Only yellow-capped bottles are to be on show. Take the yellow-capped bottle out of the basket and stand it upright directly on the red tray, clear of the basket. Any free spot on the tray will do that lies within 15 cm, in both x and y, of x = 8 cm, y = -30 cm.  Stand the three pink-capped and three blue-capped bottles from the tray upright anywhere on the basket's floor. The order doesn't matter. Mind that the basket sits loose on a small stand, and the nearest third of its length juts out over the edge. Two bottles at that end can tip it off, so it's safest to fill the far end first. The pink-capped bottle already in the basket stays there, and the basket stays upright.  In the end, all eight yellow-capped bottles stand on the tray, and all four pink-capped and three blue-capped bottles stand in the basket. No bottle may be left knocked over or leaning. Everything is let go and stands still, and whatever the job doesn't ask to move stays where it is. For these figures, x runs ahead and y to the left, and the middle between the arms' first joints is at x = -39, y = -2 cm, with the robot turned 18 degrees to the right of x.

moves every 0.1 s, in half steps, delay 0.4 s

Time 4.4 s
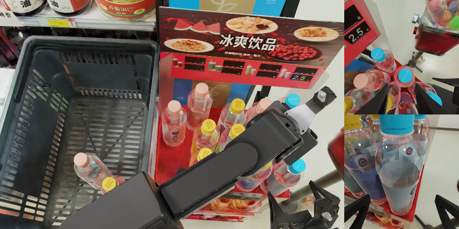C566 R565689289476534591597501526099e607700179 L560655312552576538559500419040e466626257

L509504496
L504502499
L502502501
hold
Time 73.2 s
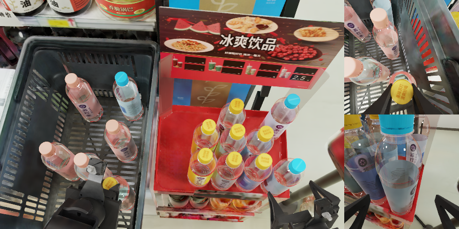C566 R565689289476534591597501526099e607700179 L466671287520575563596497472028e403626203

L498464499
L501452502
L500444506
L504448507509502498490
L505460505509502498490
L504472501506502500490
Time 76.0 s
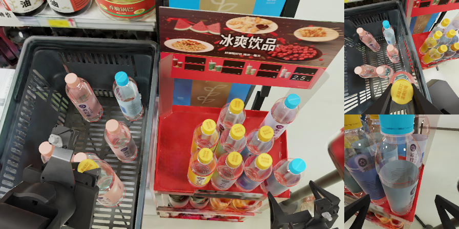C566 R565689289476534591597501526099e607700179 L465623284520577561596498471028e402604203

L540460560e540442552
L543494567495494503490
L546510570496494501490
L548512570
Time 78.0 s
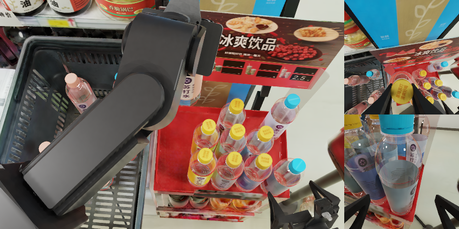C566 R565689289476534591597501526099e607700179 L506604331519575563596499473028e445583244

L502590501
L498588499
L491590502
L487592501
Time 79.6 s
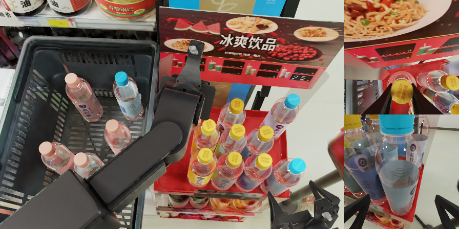C566 R565689289476534591597501526099e607700179 L508656335518576563596499474028e447614251

L493532504
L494538500
L496536501
L495528503
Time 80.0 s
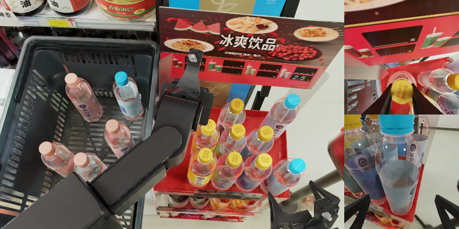C566 R565689289476534591597501526099e607700179 L508662335518576562596499474028e447618251

L495526503
L495528503
L498528501
L496524501
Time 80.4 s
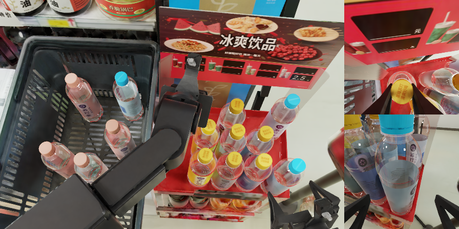C566 R565689289476534591597501526099e607700179 L508665335518576562597498474028e447619251

L497516503
L497514503
L497514503
L498514501
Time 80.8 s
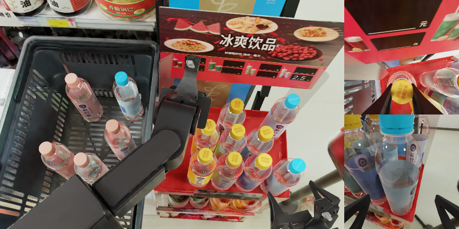C566 R565689289476534591597501526099e607700179 L508667335518577562597498474028e447620251

L500512500
L504510499
L504510499
L503510497
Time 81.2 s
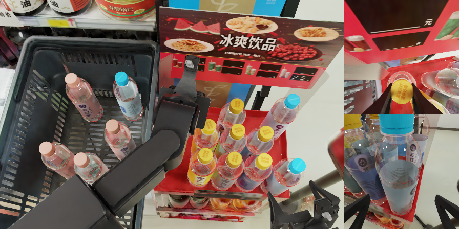C566 R565689289476534591597501526099e607700179 L507668336517576562597499475028e447620251

L501508498
L502506499
L501504498
L501504498
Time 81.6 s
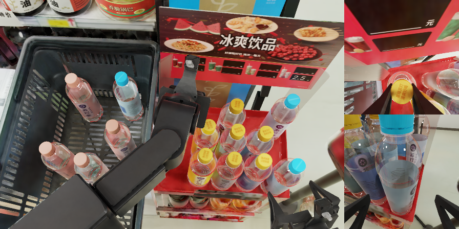C566 R565689289476534591597501526099e607700179 L507668336516576563597500475028e447621251

L501504498
L501504498
L501504498
L501504498
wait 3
L501504498
hold
hold
L501502498498500499514
L501502498498500499513
L500502500500500500511
hold
L501496502
L499496502
L499496502
L498478493
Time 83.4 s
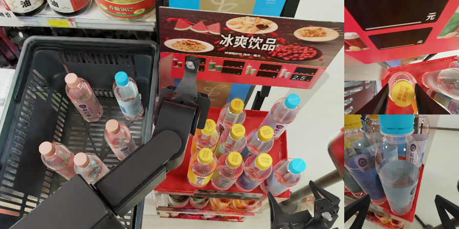C566 R565689289476534591597501526099e607700179 L507669336516577562597500475039e447621251

L494458484
L499430479505508497500
L495404480509514496500
L507396481512520495500
L528400478514526495500
L551426478512526495500
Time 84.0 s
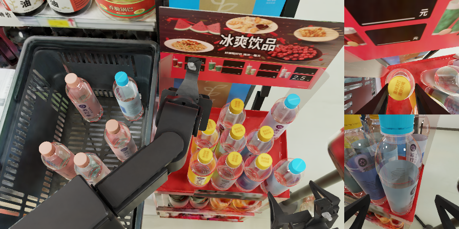C566 R565689289476534591597501526099e607700179 L508665333517577561596500473039e446618250

L556446482509522496500
L564468486507520496500
L582476486509520496500e531510516
L588480488507520496500e539512518
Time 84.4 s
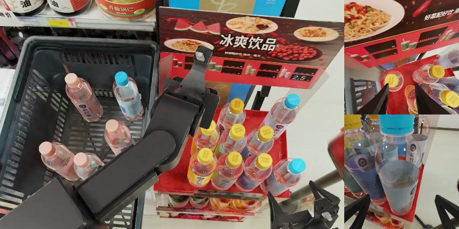C566 R565689289476534591597501526099e607700179 L514648330529572563591500458039e443613249

L584490489506518493500
L574504492503516495500
L569506495503514495500
L571508498505514495500
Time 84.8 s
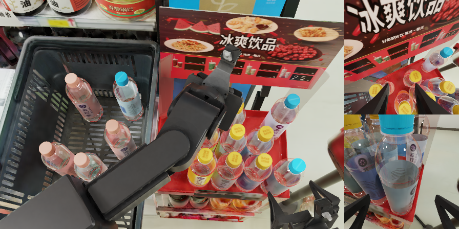C566 R565689289476534591597501526099e607700179 L527642328539567563584501446039e447612251

L571512498505516495500
L565524503505516497500
L554532506505514497500
L531530508501508498500
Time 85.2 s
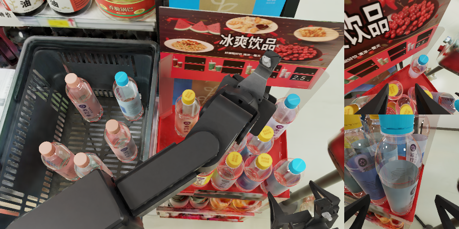C566 R565689289476534591597501526099e607700179 L543643326549564560577500437039e455614254

L518532509500506500500
L513526512502506499500
L514530508502506499500
L513528505502504501500
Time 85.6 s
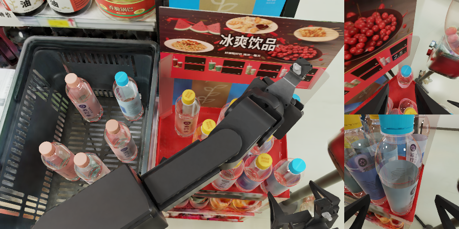C566 R565689289476534591597501526099e607700179 L555647326558560555570499428039e462617257

L509524506502504501500
L507518506
L502518507500502500500
L503520505
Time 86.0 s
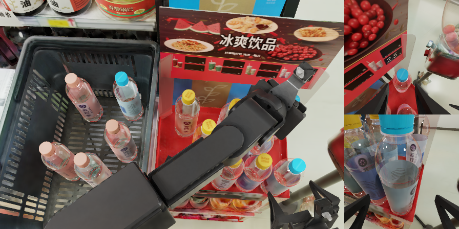C566 R565689289476534591597501526099e607700179 L558651327561558554567499425039e465619257

L503520505502502501500
L503518503
L499514502
L500506500
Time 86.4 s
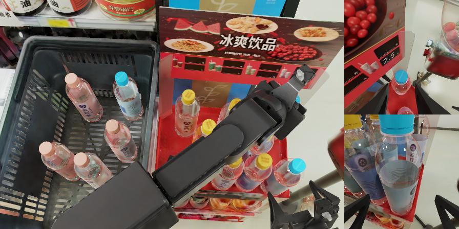C566 R565689289476534591597501526099e607700179 L560654328563557553565499424039e467621257

hold
hold
L509522504
L516540510
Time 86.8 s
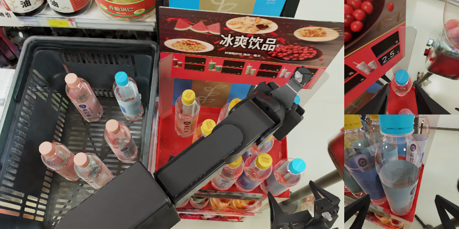C566 R565689289476534591597501526099e607700179 L560656328563557552564499423039e468622257

L521554514
L516556517
L510540519
L504530517
L499516510
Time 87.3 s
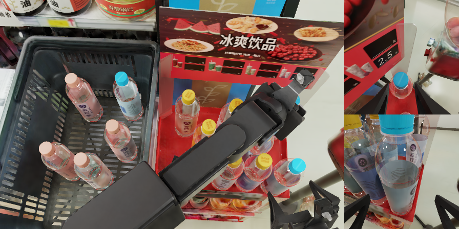C566 R565689289476534591597501526099e607700179 L563661330564556552563500423039e471624258

L497508505
L498504501
L498504501
hold
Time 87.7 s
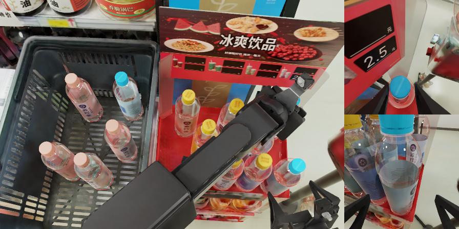C566 R565689289476534591597501526099e607700179 L565667332563557552564500423039e476626258

L498504501
L498502499499502502461
L498502499499502502461
L499500502500500500473
L499500502500500500473
L500500500500500500473
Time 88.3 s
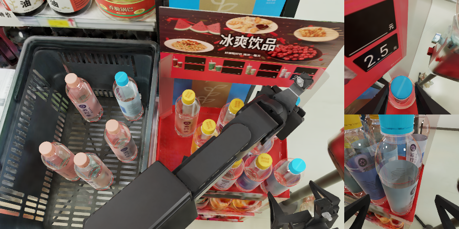C566 R565689289476534591597501526099e607700179 L565667332563557552564500423028e476626258

L496484493
L491468485
L488456476
L480446474
L485448486
L497450497506502493490
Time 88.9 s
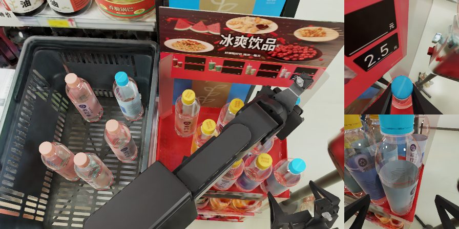C566 R565689289476534591597501526099e607700179 L565667331562558552564500423028e475626258

L503456503503502495490
L503458503503502495490
L501458504506500493490
L500458506506500493490
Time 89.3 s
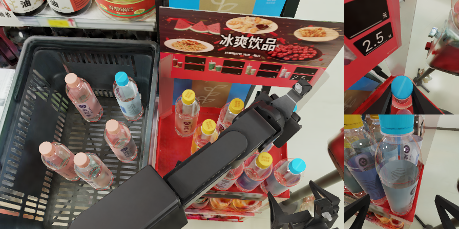C566 R565689289476534591597501526099e607700179 L562666328561560551564500423028e471626258

L501468502
L497484503
L496496501
hold
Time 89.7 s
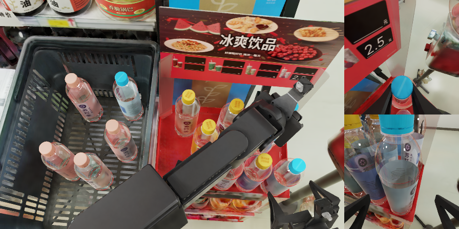C566 R565689289476534591597501526099e607700179 L563663328563559552564500423028e471625258

hold
hold
hold
hold
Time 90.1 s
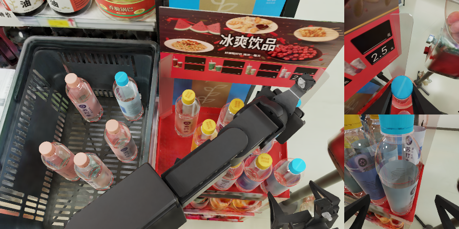C566 R565689289476534591597501526099e607700179 L562661328563558552564500423028e470624258

hold
L500476500
L500454500
L501412502
L498386506
L499376504
L497380503
L499386504
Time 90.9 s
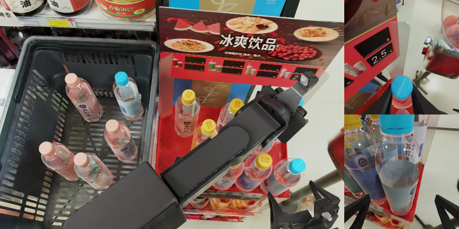C566 R565689289476534591597501526099e607700179 L563654327563559550563498423028e469620258

L499386504
L500384506
L502386509
L487402509
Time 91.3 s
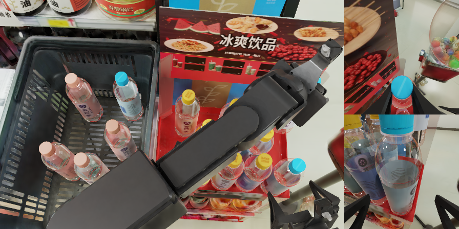C566 R565689289476534591597501526099e607700179 L563631327564558551563499422028e469608258

L473418509502496501490
L443454512500490500490
L419478518500488500490
L402498518498488499490
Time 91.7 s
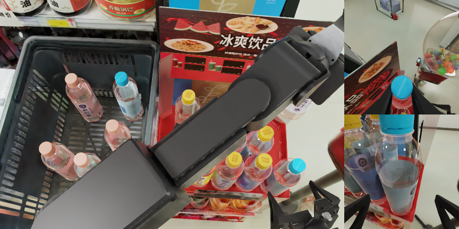C566 R565689289476534591597501526099e607700179 L562609326564557551562500422028e468597256

L410502514498490499490
L424506505499494498490
L427512504498494499490
L422514505498494499490
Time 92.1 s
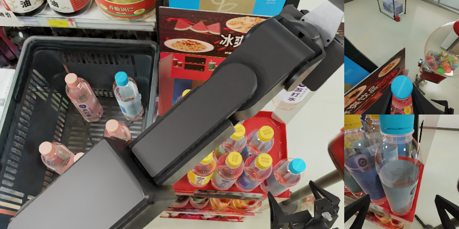C566 R565689289476534591597501526099e607700179 L549602328561557554567500425028e462593254

L417510507500492500490e447526482
L417508507499492498490e447526480
L419510508501492498490
L419510508500492500490
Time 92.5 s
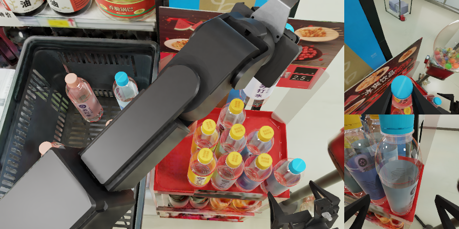C566 R565689289476534591597501526099e607700179 L535602329559557557569500428028e451594250

L418508505498492499490
L418508505498492499490
L420510506498492499490
L417510507498490499490
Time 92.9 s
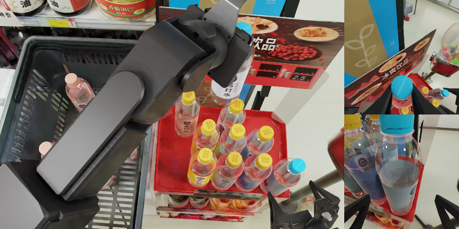C566 R565689289476534591597501526099e607700179 L520602329557556560572499431028e441597246

L417510507498490499490
L417510507499492498490
L416510507499492498490e467520477
L413510510497490497490
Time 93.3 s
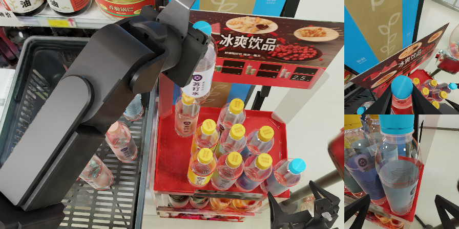C566 R565689289476534591597501526099e607700179 L505603330555556562575500434028e433599241

L409512516499488498490
L405510517498486499490
L403510514498486499490
L403510514498486499490
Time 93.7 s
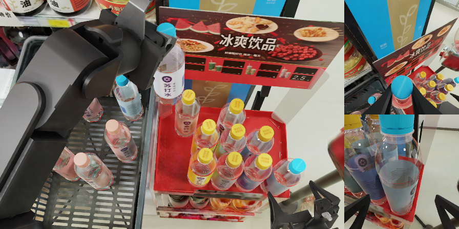C566 R565689289476534591597501526099e607700179 L493603329554556563576499435028e426600236

L404512512498488499490
L404512512496488499490
L404512512497486497490
L406518513497486497490
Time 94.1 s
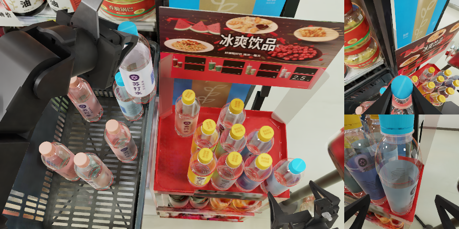C566 R565689289476534591597501526099e607700179 L478603330551555566580499440028e421601232

L408526511499488498490
L425552509497490497490
L440574509496490499490
L465588507496492501490
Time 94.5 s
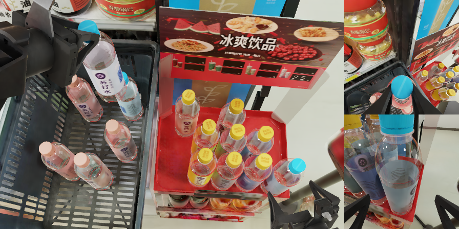C566 R565689289476534591597501526099e607700179 L463604331548555568582499443028e418602228

L481592503496496501490e493552496
L492590500e495550497
L500584500
L501578498
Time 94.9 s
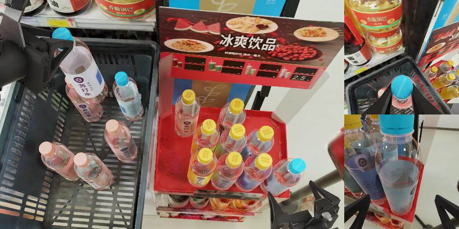C566 R565689289476534591597501526099e607700179 L453613332546554571585498447028e415607225

L496580499
L495590497
L495594497495498503490
L497590497
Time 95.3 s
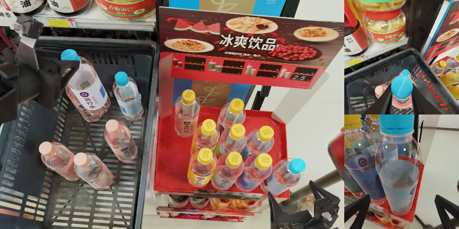C566 R565689289476534591597501526099e607700179 L453628333546553571585497447028e414615225

L499588498
L499586498
L496588499
L496562499
